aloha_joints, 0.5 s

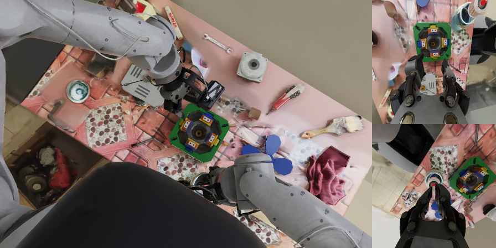R joints -9 -52 -18 -115 -41 -42 48, 212 -44 140, -23 26 -94, 77 64 -1, 7. L joints -10 -56 43 -88 20 -36 -11, 352 104 139, -17 -50 -85, -98 3 18, 40. Camera 198 8 1078, 13 8 -99, 54 -84 0
[-0.168, -0.975, 0.745, -1.542, 0.343, -0.620, -0.199, 0.33, -0.153, -0.913, -0.312, -2.014, -0.719, -0.733, 0.838, 0.05]

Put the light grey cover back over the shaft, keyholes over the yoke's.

[-0.157, -0.945, 0.761, -1.527, 0.399, -0.561, -0.377, 0.32, -0.117, -1.053, -0.261, -1.829, -0.625, -0.755, 0.839, 0.00]
